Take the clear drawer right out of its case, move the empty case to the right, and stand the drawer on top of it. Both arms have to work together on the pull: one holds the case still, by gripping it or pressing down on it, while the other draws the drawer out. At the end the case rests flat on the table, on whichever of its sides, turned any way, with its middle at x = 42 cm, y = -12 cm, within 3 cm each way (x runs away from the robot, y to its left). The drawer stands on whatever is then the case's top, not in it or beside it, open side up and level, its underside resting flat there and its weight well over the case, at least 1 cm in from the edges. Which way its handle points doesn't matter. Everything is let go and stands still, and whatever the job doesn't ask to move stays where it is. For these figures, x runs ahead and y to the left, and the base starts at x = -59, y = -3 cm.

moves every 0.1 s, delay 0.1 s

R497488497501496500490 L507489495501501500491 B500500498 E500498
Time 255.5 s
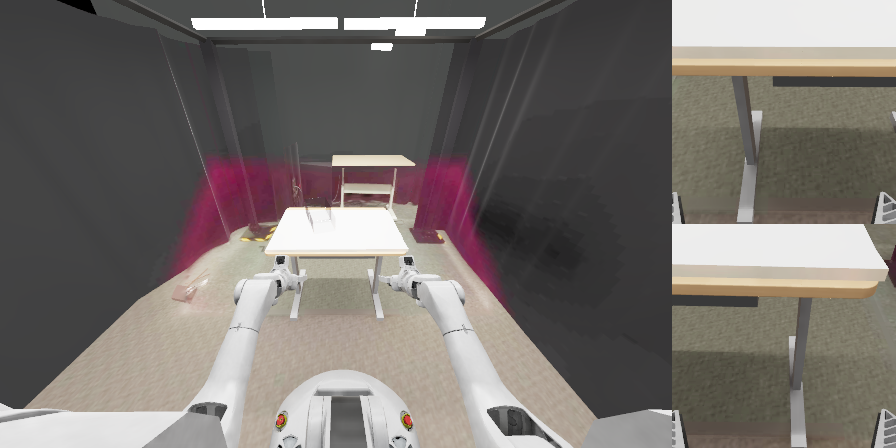C529 R565661411500564577600499501119e555601264 L452659414498565576600501501119e440601266 E500530

R494477495503492500490 L514479489502501500491
R491467490504488501479 L523468482504502500479
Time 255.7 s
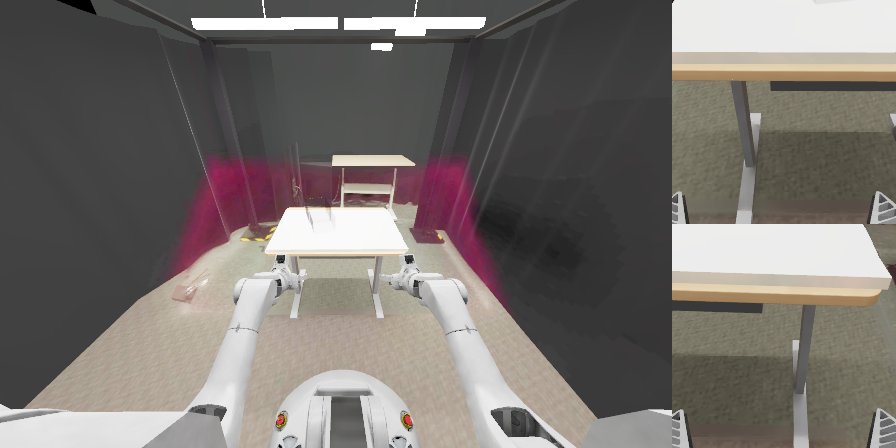C529 R564657411497563578600499505111e557602263 L453656413499564577600501501112e440601265 E500530

R489461487504485501484 L527462477505503500483
R490455486505483501474 L529458474505503500475
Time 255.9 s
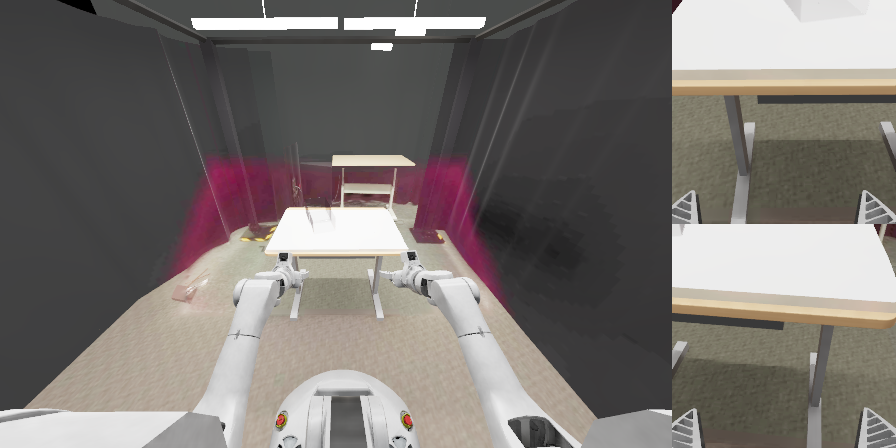C529 R561649409488560579599500515095e562602261 L459648409500561579600501499095e442602261 E500530

R491452486505483501482 L529456473504503500483
R492456487504484501477 L528458475504503499478
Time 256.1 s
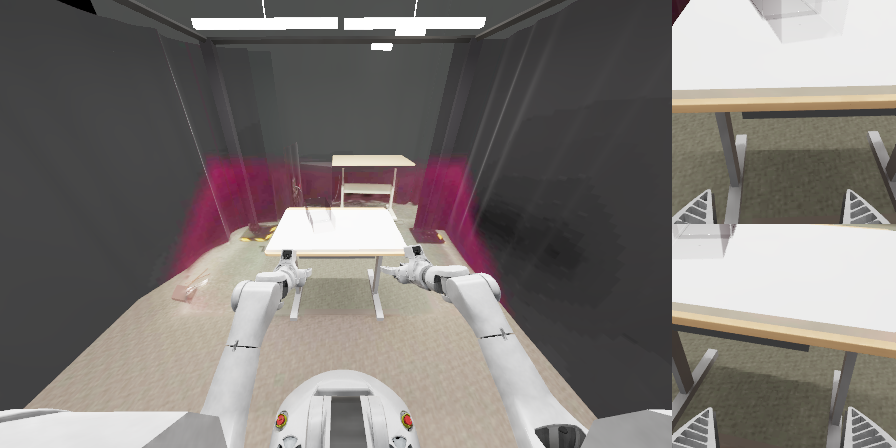C529 R558639407477557579596501527076e570602259 L465639404502558581600501496076e444603256 E500530

R492459488504485501486 L525460477504502499486
R495469491503489501486 L519471482503501500487
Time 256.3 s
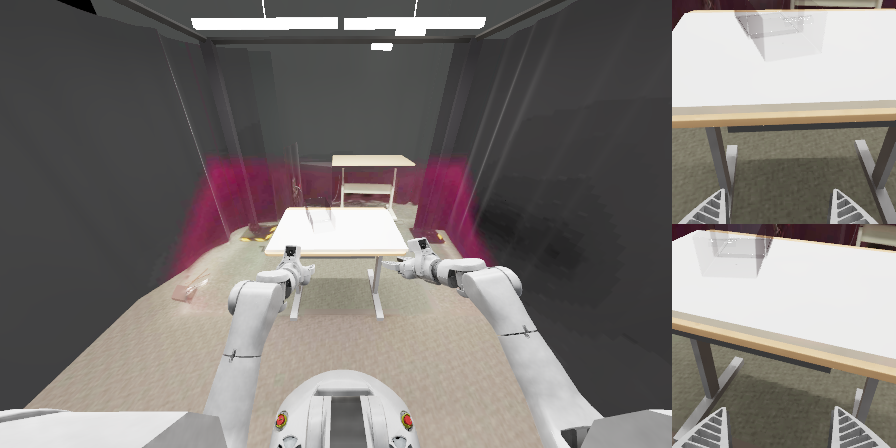C529 R556630404467554577592501538060e577602259 L471630400505555583600501494060e445603253 E500530

R496477494503492501494 L513479487503501500494
R498487497502495500500 L506490493
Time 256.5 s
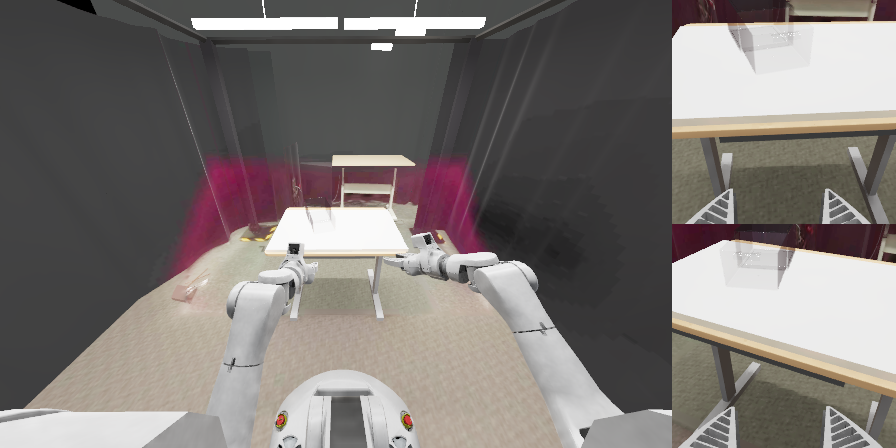C529 R555625402461552576589501545051e582601260 L475624397506553584600501493052e447604251 E500530

R500495499 L501498497
R500498500
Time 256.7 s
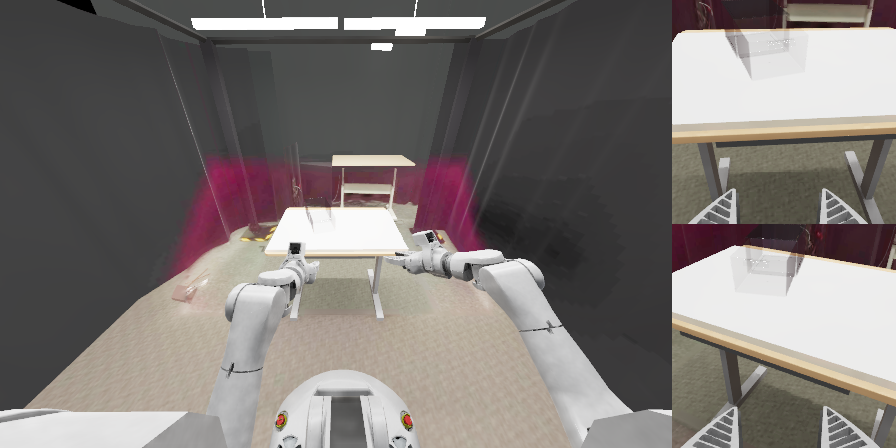C529 R554623402459552575588501547049e584600260 L476623396506552585600500493050e447604250 E500530

R499498500
R499498500
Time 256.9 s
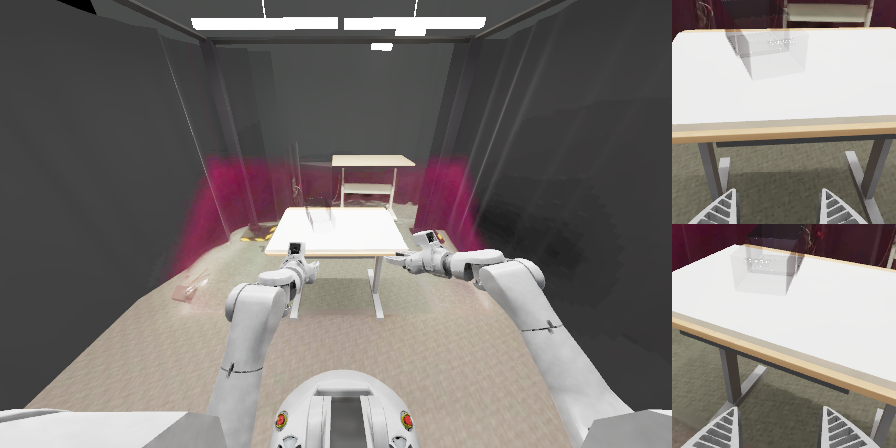C529 R555623402459552575588501547049e584600260 L476623395506553585600500493050e447604250 E500530

R499498500
hold
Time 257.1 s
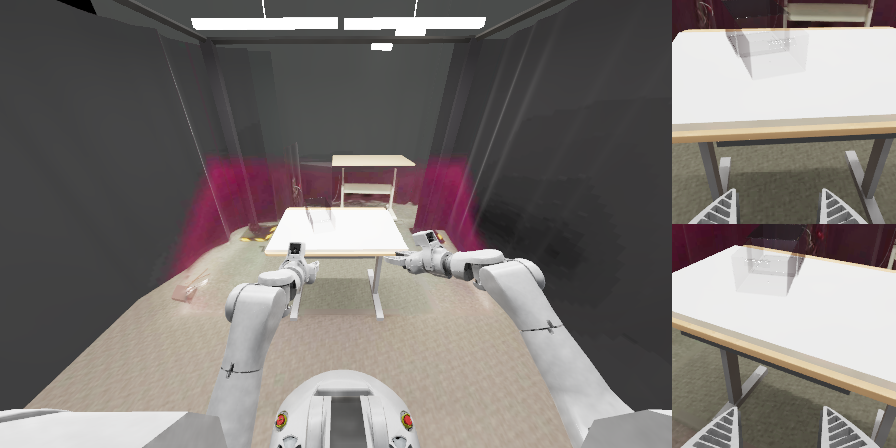C529 R554623402459552575588501547049e584600260 L476623395506553585600501493050e447604250 E500530

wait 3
B505500501
B510499503
B515499504
B519498504
B521498504
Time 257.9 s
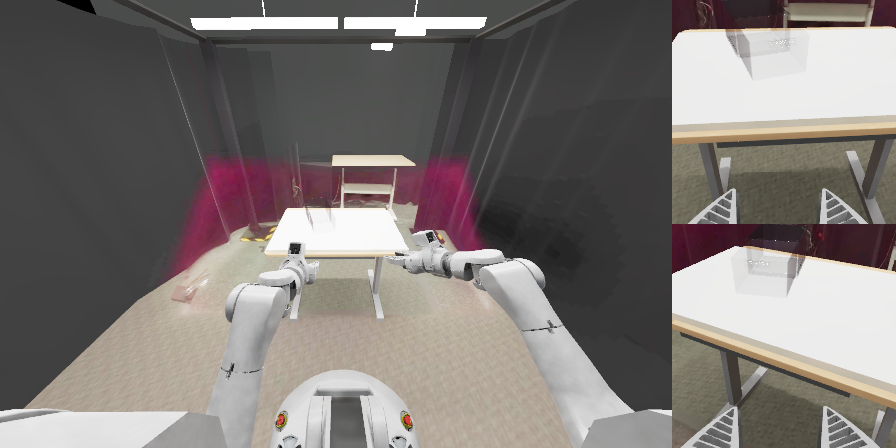C529 R554622402459552575588501548049e584600260 L476623396506553585600501493050e447604250 E500530

B522497504
B522497504
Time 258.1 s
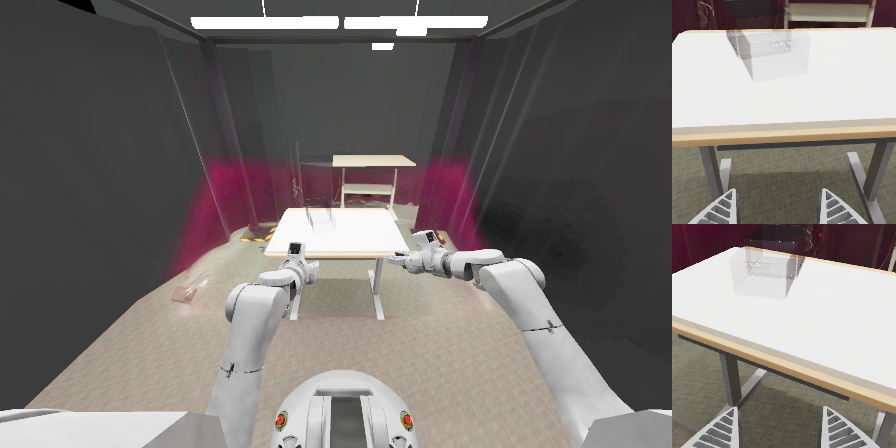C530 R554626401460552575588501547049e583603258 L475626395506553585600501492050e446607249 E500530

B522497504
B522497504
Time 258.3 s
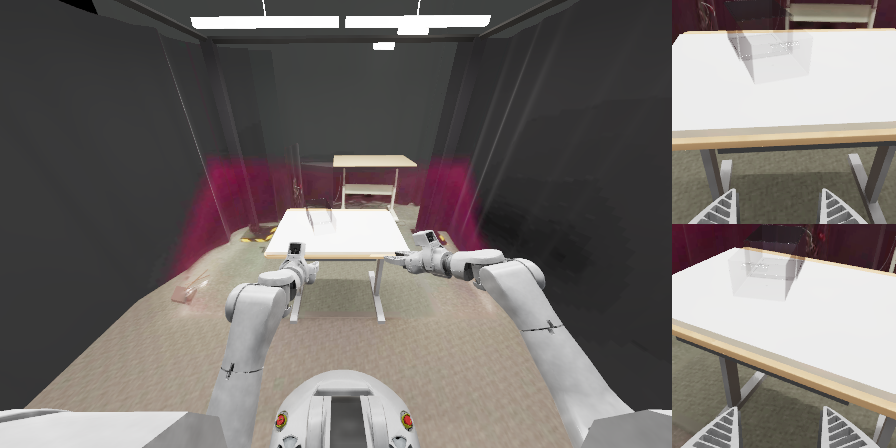C529 R552622401459552575588501548049e582600258 L473623394506553585600501493050e445604249 E500530

B522497504
B522497504
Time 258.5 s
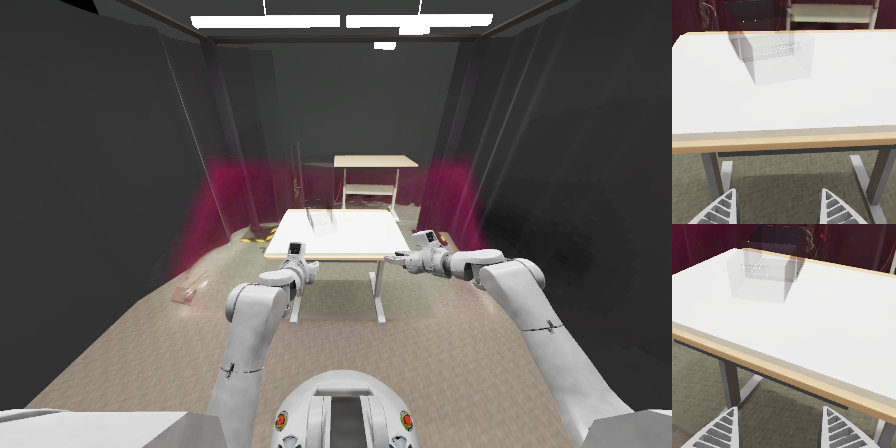C530 R553625402459552575588501548049e583603260 L474626395505553585600501493050e446607249 E500530

B523497505
B523497505
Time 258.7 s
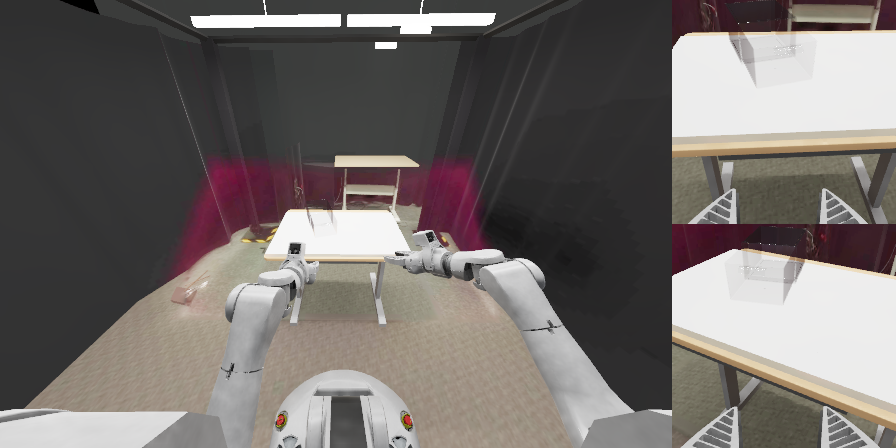C530 R550620402458552575588501548049e581598261 L471621395505553585600501494050e444602250 E500530

B523497505
B523497504
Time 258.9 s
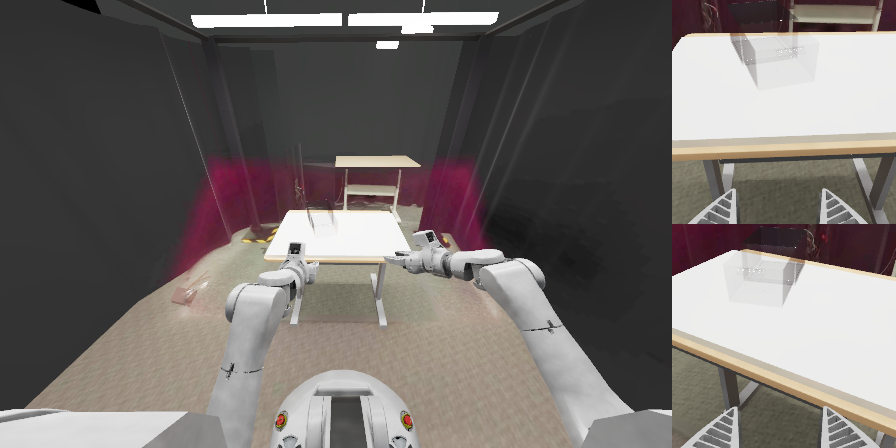C531 R553624401458552575588501548049e584602259 L474625393505553585600501494050e447606248 E500530

B522497504
B522497504
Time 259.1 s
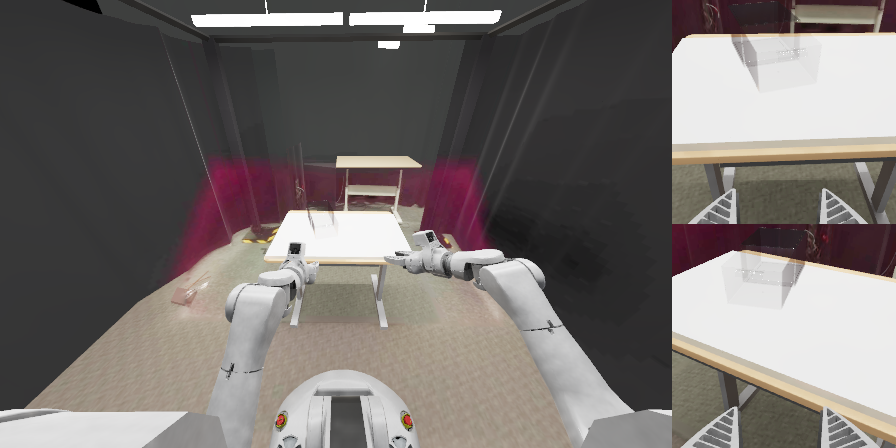C530 R554627401459552575588501548049e584604259 L475627394506553585600501493050e447608249 E500530

B522497504
B522497505
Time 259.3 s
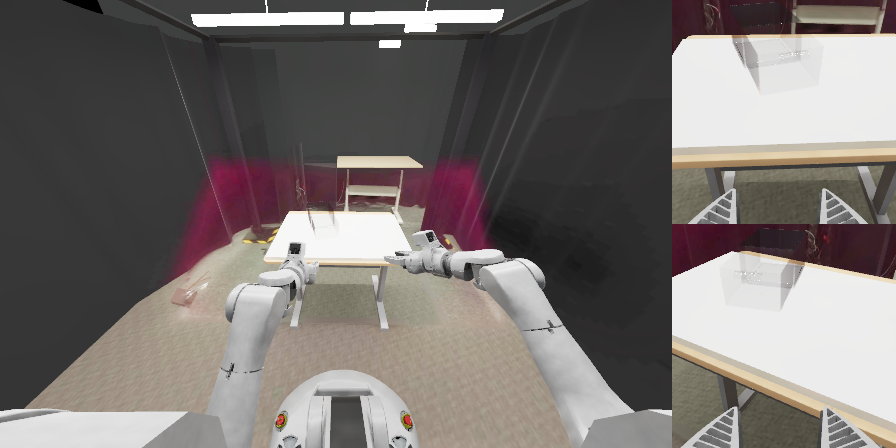C530 R551621401458552575587501549049e583599260 L473622394505553585600501494050e446603248 E500530

B522497505
B523497505
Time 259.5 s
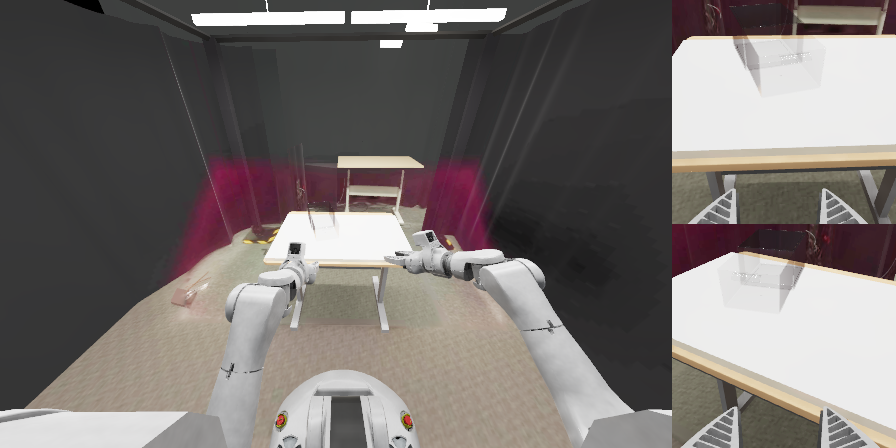C530 R557622401460552576589501546049e585599259 L479622396507553585600501491050e448603251 E500530

B523497504
B523497504
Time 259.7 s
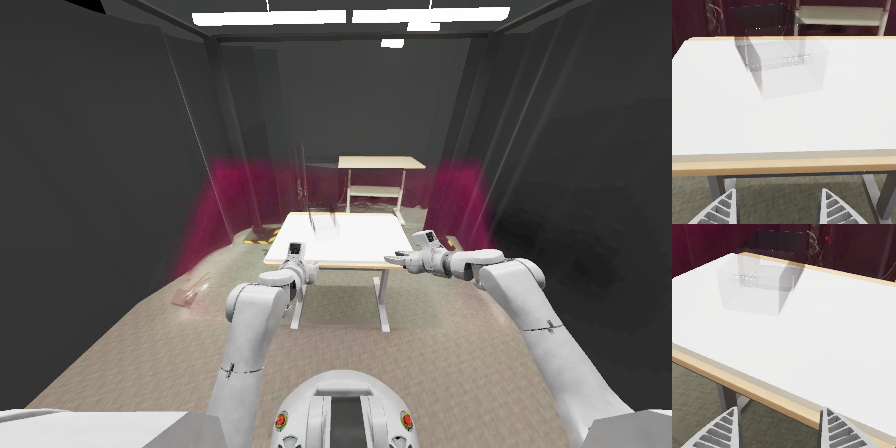C530 R554623401459552575588501548049e585601259 L476624394505553585600501493050e448605248 E500530

B523497504
B522497504
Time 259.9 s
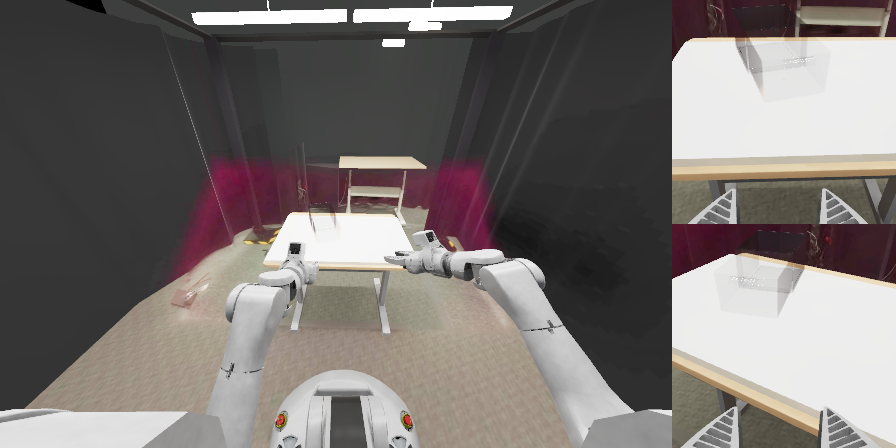C530 R555625400458552575587501549049e587603258 L476626392504553585600501494050e450607246 E500530

B522497505
B522497505
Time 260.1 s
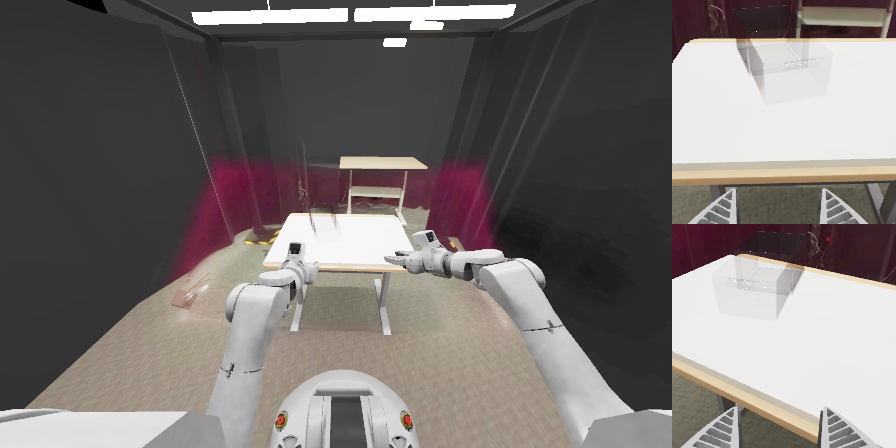C530 R555623399459552575588501548049e585600257 L477623392505553585600501493050e449604247 E500530

B522497505
B522496504
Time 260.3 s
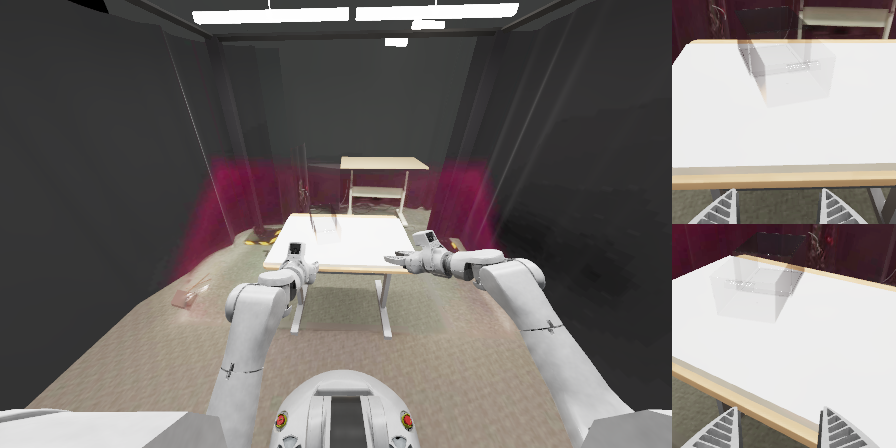C530 R554625400459552575588501548049e584603258 L475626394505553585600501493050e447607248 E500530

B522496504
B522496504
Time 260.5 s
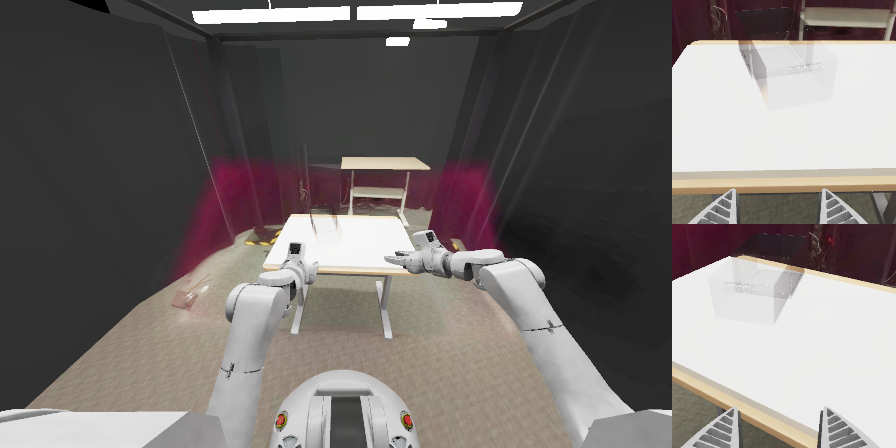C530 R554622403458552575587501548049e585600261 L476623396505553585600501494050e449604250 E500530

B523497504
B523497504
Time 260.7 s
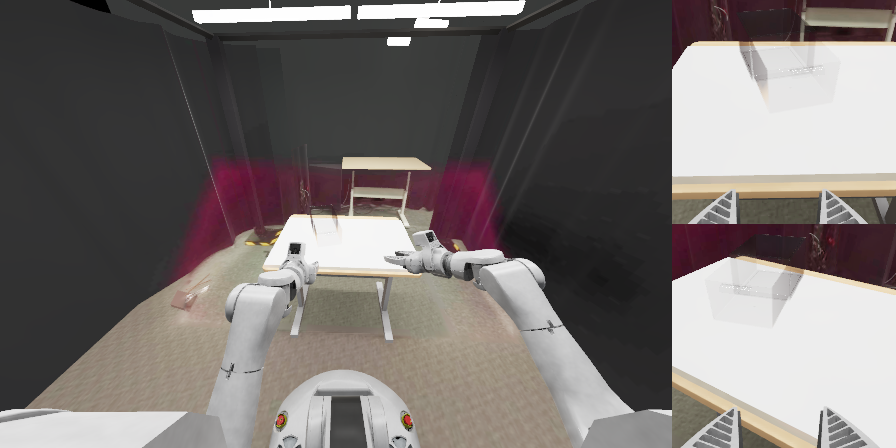C530 R551626403458552575587501549049e582604261 L473627396505553585600501494050e446608250 E500530

B523497505
B523497505
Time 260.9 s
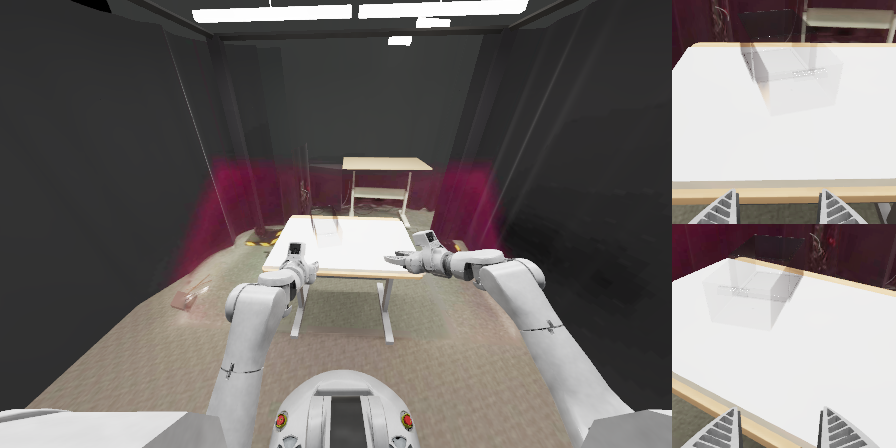C530 R554625400459552575588501547049e583602257 L475625393506553585600501493050e446606248 E500530

B522497505
B522497504
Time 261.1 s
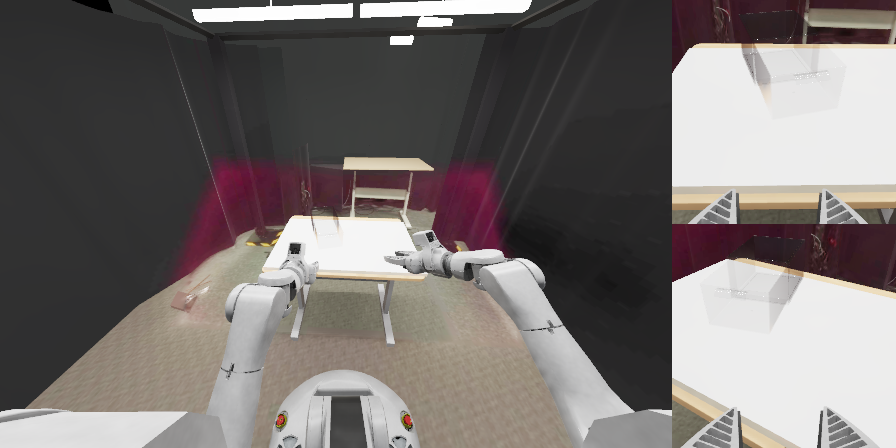C530 R557624397458552575587501549049e589601256 L478624390504553585600501494050e452605244 E500530

B522497504
B522497504
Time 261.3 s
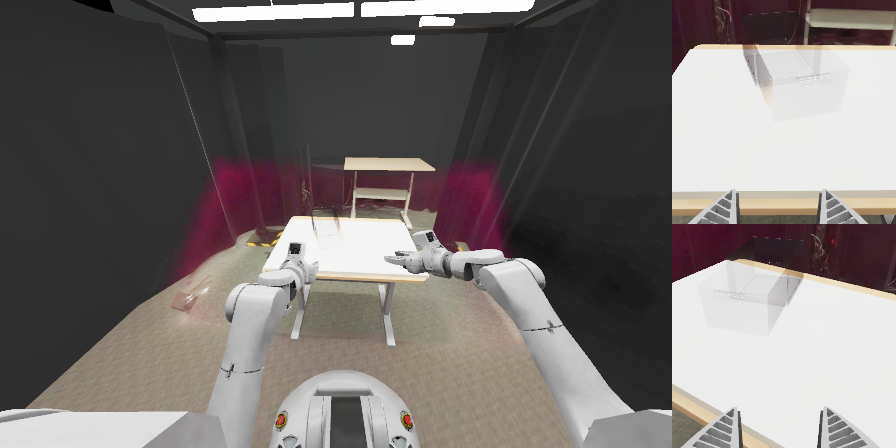C530 R553625399459552575588501548049e583603257 L474626392505553585600501494050e447607246 E500530

B522497504
B522497505
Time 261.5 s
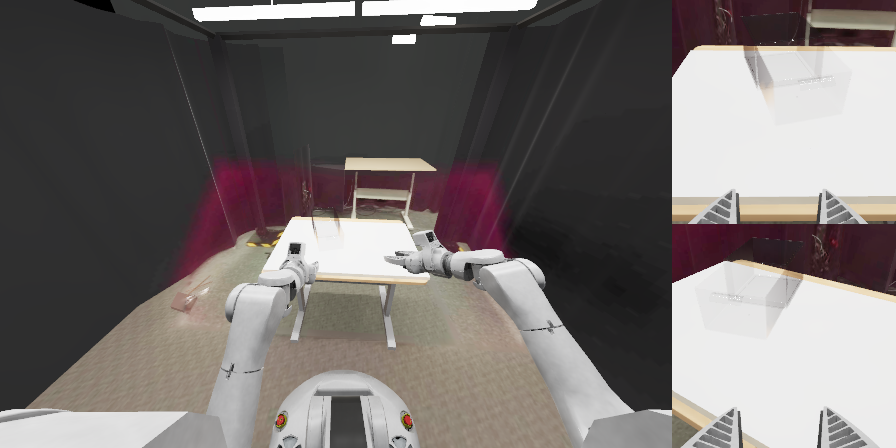C531 R554626400459552575588501548049e584604258 L475626393505553585600501493050e448607248 E500530

B522496505
B522496505
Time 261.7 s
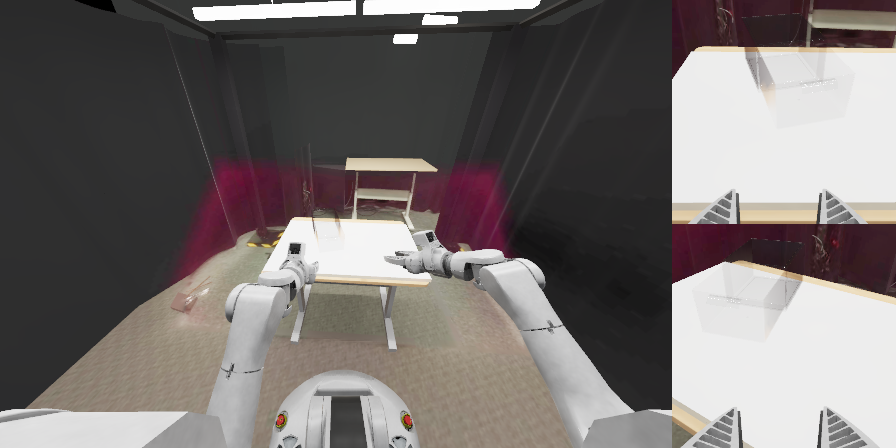C530 R553623404458552575588501548049e584601262 L474624397505553585600501494050e447605251 E500530

B523496504
B523497504
